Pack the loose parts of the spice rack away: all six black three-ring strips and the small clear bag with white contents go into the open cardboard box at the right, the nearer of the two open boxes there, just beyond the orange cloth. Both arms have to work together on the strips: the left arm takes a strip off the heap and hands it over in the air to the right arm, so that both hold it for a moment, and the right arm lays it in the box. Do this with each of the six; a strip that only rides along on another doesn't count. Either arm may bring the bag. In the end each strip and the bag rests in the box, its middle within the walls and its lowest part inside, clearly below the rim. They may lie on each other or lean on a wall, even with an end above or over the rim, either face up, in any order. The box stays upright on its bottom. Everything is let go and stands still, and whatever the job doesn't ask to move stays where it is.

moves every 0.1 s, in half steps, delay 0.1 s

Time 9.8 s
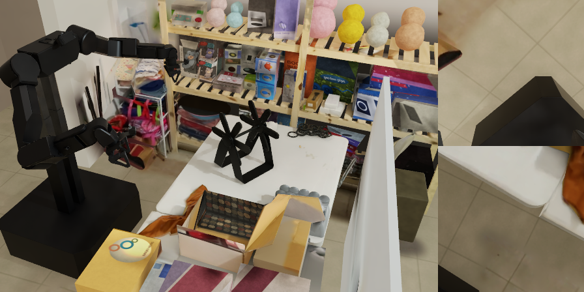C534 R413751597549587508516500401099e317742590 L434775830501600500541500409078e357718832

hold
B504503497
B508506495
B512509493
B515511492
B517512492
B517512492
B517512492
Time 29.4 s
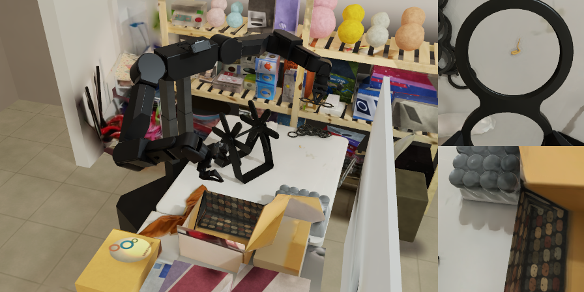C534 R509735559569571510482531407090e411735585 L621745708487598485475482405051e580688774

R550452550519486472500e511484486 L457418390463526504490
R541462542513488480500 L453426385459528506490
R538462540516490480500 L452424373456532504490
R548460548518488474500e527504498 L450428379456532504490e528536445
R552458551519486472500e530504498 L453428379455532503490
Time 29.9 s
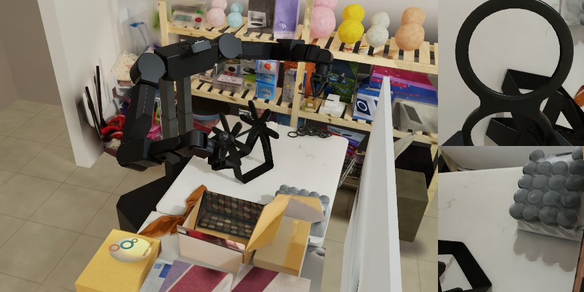C534 R518727569580554527497548412085e414735584 L612725682479588458458453422051e584695768

R545470546516486480500 L449436381456534504490
R551466548520488475500 L444438377454536507490
R554468548521488476500 L449442384452534506490e523532422
R548474543521488476500 L454444387452534506490e521520422
R547472537521488476500 L459456399461532505490
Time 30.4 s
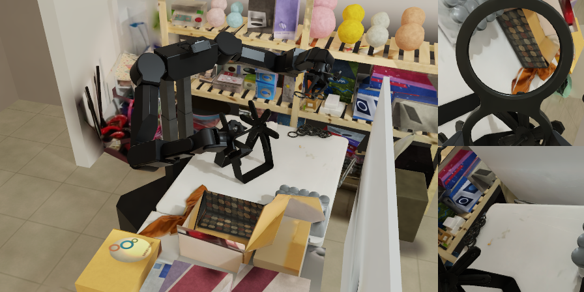C534 R532717584586526545522560423085e425740586 L597706649458562434438427471051e591708747

R550474537523490477500 L453460392457534509490
R550476540524490476500 L446468391455536508490
R549478541524488476500 L449466396457534507490e503524396
R550486540523490480500 L444470397463532509490e499512398
R553488539525490481500 L442482399469528506490
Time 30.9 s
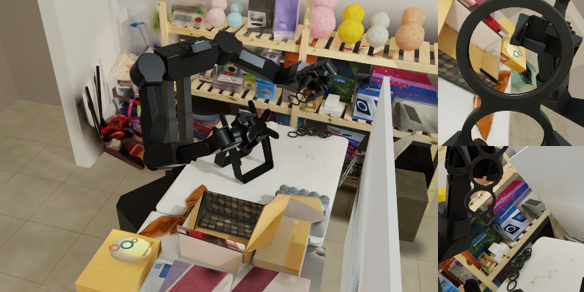C534 R544708595583498556544564437085e440745592 L583696623435534432437425522051e592716723

R555488543521490483500 L437492402477524507490
R559492544517492488500 L437498412482518506490
R558492543511494493500 L457498438489508504490
R558490543507496498500 L469500455e499486469
R547492534 L484502478e506480492
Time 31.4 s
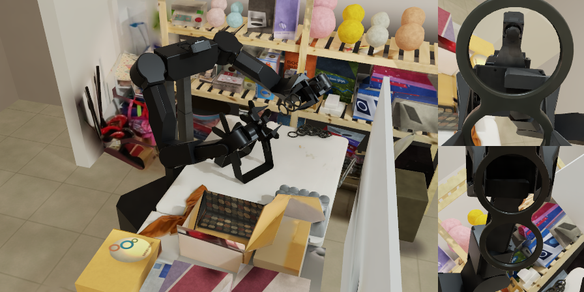C534 R557705605578479560556565449085e453749599 L568693603424521439445430545051e589719701

R539490528 L495502493
R526490515 L507500501
R519494512 L509498502
R511496506 L510498503
R508496503 L510498503e507490508
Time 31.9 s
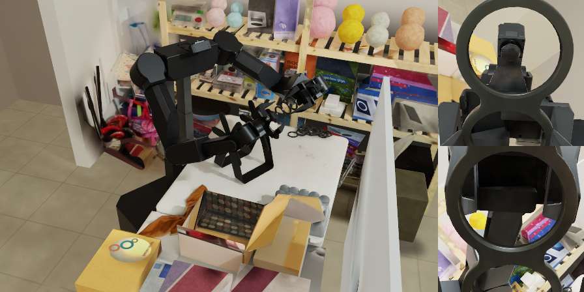C534 R563703610577478560557566451085e459748601 L565694600423522440445430545051e590717700

R506496502 L509500502e507490508
R506496502 L507502501
R506496502
R506498502
hold
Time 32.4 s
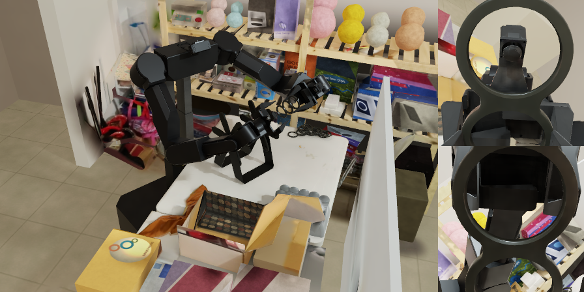C534 R563703611577479560557566451085e460748601 L567693601424521439445429545051e590716701

hold
hold
hold
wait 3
R500498500500500500460
R500498500500500500460
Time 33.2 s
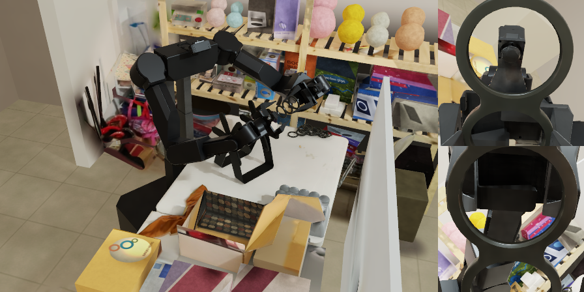C534 R564703611577479560557566451078e460748601 L566693601423521439445429545051e590716701

R500500500500500500470
R500500500500500500490
R500500500500500500491
R500500500500500500491
R500500500500500500491
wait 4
L500500500500500500514
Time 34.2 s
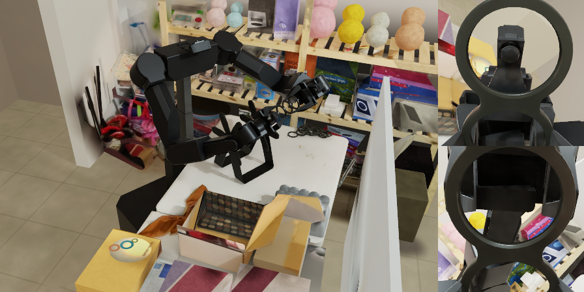C534 R564703611577479560557566451050e460748601 L566693601423521439445429545051e590716701

hold
hold
L500500500500500500491
L500500500500500500490
L500500500500500500495
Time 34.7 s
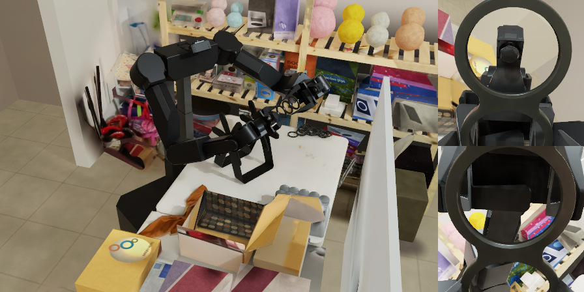C534 R564703611577479560557566451050e460748601 L566693601423521439445429545056e590716701

hold
hold
hold
R497498498 L503500502500500500516
R495500496 L505500504500500500516
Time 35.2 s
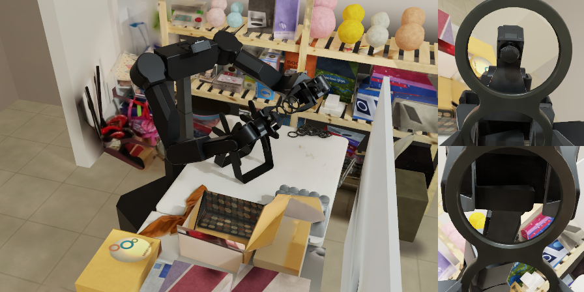C534 R564703611577479560557566451050e460748601 L566693601423521439445429545053e590716701

R480500484499500502490 L520500520501500498518
R463502469498502506490 L534500534503498500511
R438506443490504515490 L562504561510490497506
R414506425484506520490 L575506582517486495500
R401504412478510528490 L583516605522482492500
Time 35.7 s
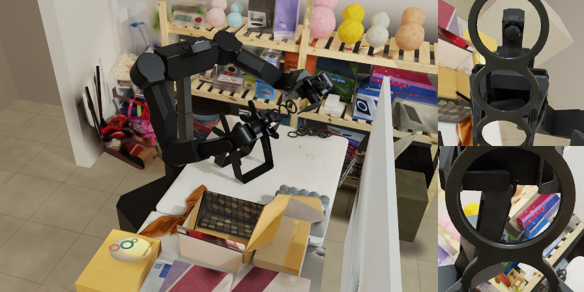C534 R558707605578489561550570449050e454746597 L574694608425525439443428540077e592713708

R399502415474510536490 L580522616529480489500
R399502418469508539490 L573532621534478489500
R402512421467506542490 L567534621535476487500
R409526421468508544490 L560544621537476486500
R412540424469508547490e410410450 L557550621540476485500
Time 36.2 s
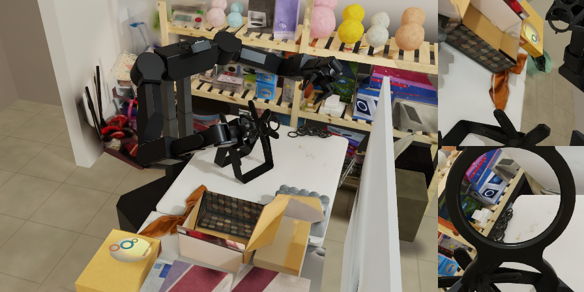C534 R535713585578532554519570431050e432734583 L594702637441549436432427506077e594704737

R416550426470508548490e416406455 L555558622541476486500e480436604
R414556422471508551490 L553562620541476486500e474434594
R424568428472508549490 L552570622544476486500
R429580432473510550490e459432481 L549570619543476488500
R432586434473510550490e466432481 L543574617541478489500
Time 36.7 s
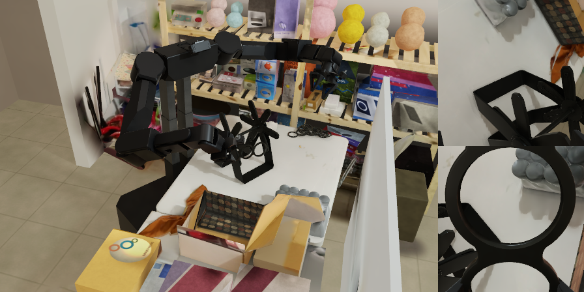C534 R517729569556574537489550414050e418717574 L610716667463576447428441465077e589690760

R429588429469512552490 L544576619541476489500
R440594443475510549490 L541580616543476491500
R446602455477508548490 L541582616543476491500
R452608460481510544490e517474491 L539588612541474489500
R465610467483508538490e527478491 L541590616541472489500
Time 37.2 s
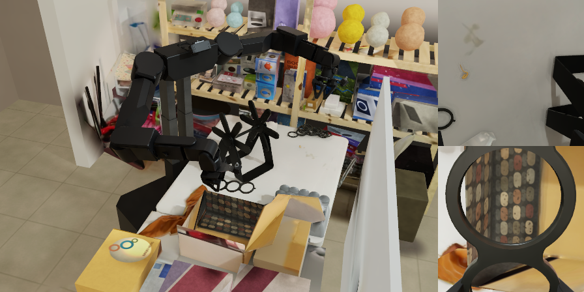C534 R502754555519598511467517407050e417709572 L622736695482594472434467433077e583681770

R467620471487504530490 L535596611542474492500
R474628477492504519490 L536600607542474492500
R477636487497504513490 L524608593535478494500
R473652499505504509490 L521616583529482495500
R474634500505504507490e530540513 L510620561521488499500
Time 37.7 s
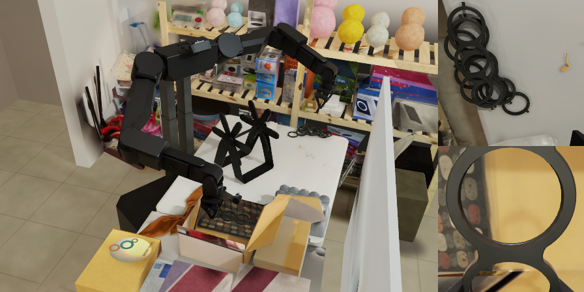C534 R499778547503600498464500407050e424711571 L632757719495600499449497414077e583679771

R480612497503504505490e531534512 L503618545517492501500
R483580499503502505490 L500594533512496501500
R488564503502504504490 L498576522503496502500
R489542501 L499548514
R488528503 L494530511
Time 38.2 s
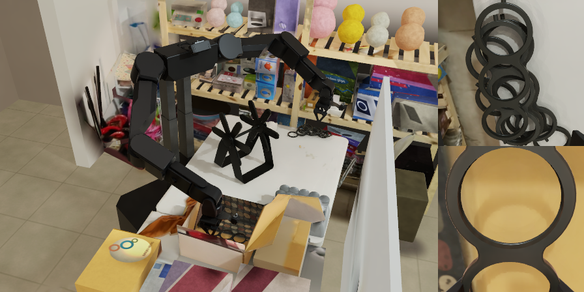C534 R497803547501600500463500407050e431719574 L635782729497599511455509411077e586689765

R490516503502502501529 L493516502
R491512505502502501529 L492512501
R493512509503500502520 L491510498
R493510509 L491510498
R494510508 L491510498
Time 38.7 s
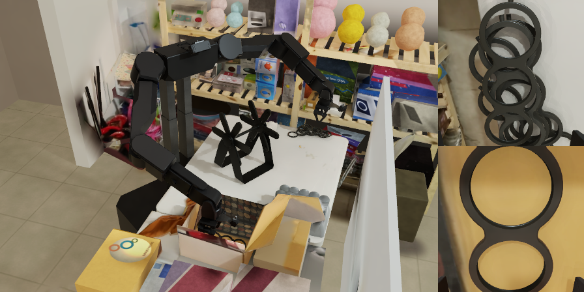C534 R496804546501600499463500407077e432719575 L635783730497599511455509411077e586690765

R492510507 L491510498
R493508505 L493506499
R496504505
hold
hold
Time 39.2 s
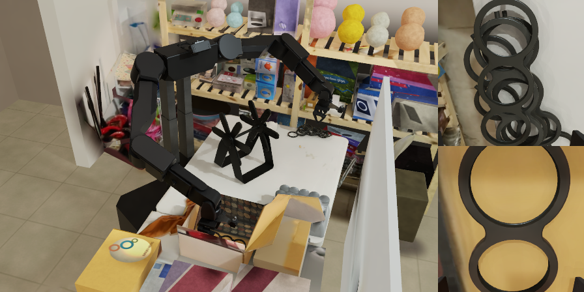C534 R496806547500600500463500407077e432720575 L634785730496599511455509411077e586691765

hold
R500490500 L499506502
R500478500 L499514502
R501448498 L498530506
R502422497 L495542506
R497392488497500495500 L494552511500500503500
R504360478495502493500 L495554509
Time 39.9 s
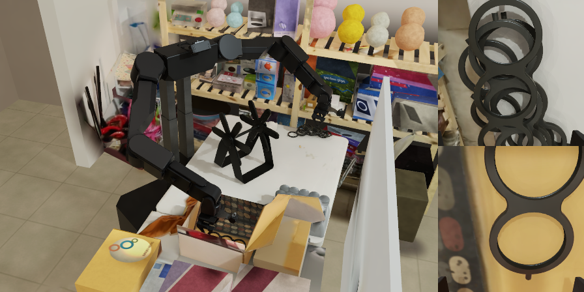C534 R494800550496600503463501407077e429718574 L633791731496599511454508411077e587694763

R512358481495500491500 L499548512
R514374488495498491500 L498540509
R505406494498498493500 L501526508
R502424491498498493500e485440486 L502518507
R499450489e491442488 L502510507
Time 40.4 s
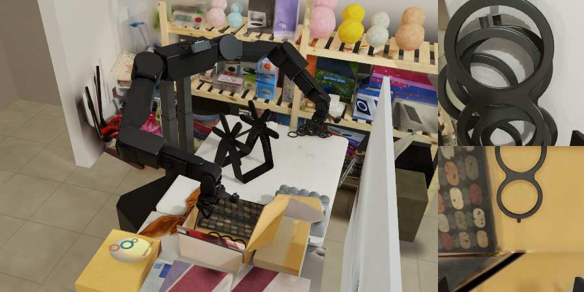C534 R495775549499600503463503407077e423708571 L632801732495599511455507411077e587701760

R491466483492498501500 L502506504
R492484494
R492488497
R492490497
R492490494
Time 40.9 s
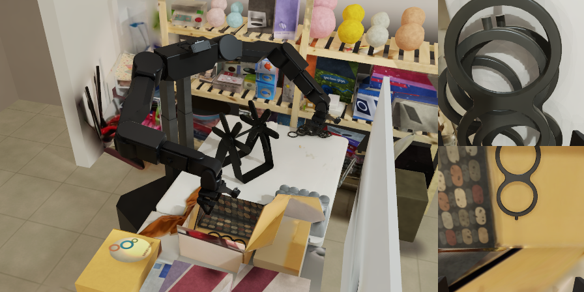C534 R496771548500600501463501407077e423701569 L632802733495599511455507411077e587702760

R492490494
R492490494
R492494497
R497494498
R501494498
R501494498
